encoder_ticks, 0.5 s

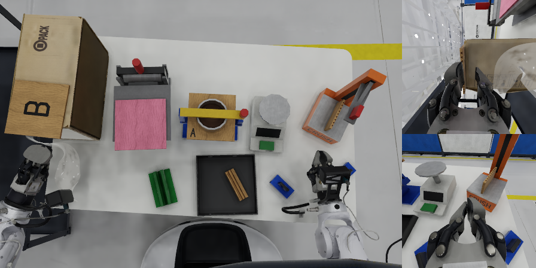R joints -93 -72 86 -89 -73 1 -19, 380 -308 104, 98 4 -20, 4 -100 -1, 0. L joints 87 -27 -71 -76 112 47 29, 399 433 222, 90 -43 1, 0 -2 -100, 23. Camera 300 40 983, 17 0 -99, -3 -100 0
990,1224,3021,1039,1216,2061,1836,0,3042,1746,1238,1184,3323,2587,2383,23

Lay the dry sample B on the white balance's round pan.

990,1224,3021,1039,1216,2061,1836,0,3037,1734,1162,1241,3297,2534,2491,24
